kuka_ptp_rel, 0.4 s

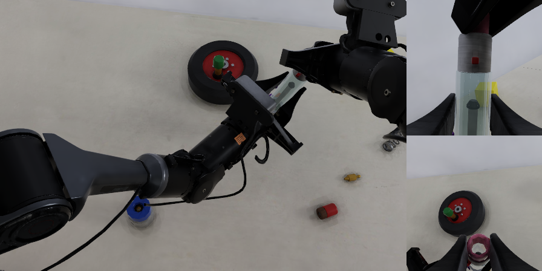R joints 16 87 -67 16 26 2, 417 -172 257, 70 30 -64, 15 -95 -28, 21. L joints -50 130 -74 -17 -55 23, 417 -147 182, 78 -62 2, -61 -77 -21, 30. Camera 10 -61 722, 48 7 -87, 14 -99 0

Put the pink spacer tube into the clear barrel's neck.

R: PTP_REL {A1 0.05, A2 0.04, A3 -0.14, A4 -0.15, A5 0.11, A6 0.18}
R: GRIP(0.0)
L: PTP_REL {A1 0.03, A2 0.08, A3 0.00, A4 0.00, A5 0.00, A6 0.00}
L: GRIP(0.0)
